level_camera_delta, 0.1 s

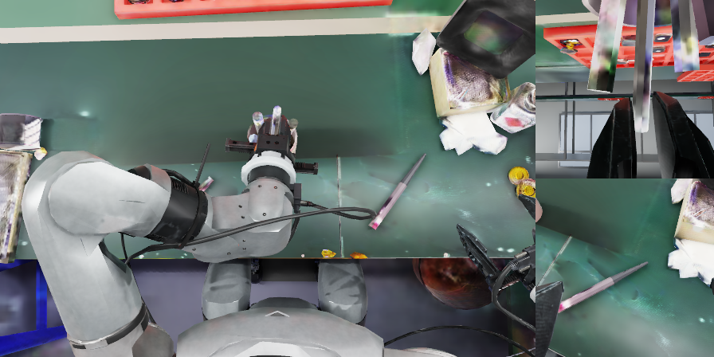R 267 510 10, -33 59 74, 91 0 41, 82. L -10 522 139, 6 61 79, -100 -1 8, 9. Camera 701, -4 99 11, 100 4 0

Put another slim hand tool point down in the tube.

R500500500 L497508504502498500491
